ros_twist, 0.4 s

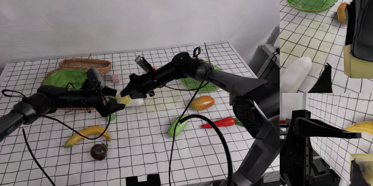R 313 9 215, -1 85 -53, 15 -52 -84, 28. L 298 44 214, 26 -84 -48, -94 -32 5, 70. Camera -112 13 715, 65 -8 -76, -13 -99 -1

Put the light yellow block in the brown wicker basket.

right_twist: {linear: {x: 0.000, y: 0.000, z: 0.000}, angular: {x: 0.00, y: 0.00, z: 0.00}}
right_gripper: {position: 0.000}
left_twist: {linear: {x: 0.008, y: -0.024, z: -0.016}, angular: {x: 0.01, y: 0.00, z: 0.00}}
left_gripper: {position: 0.070}
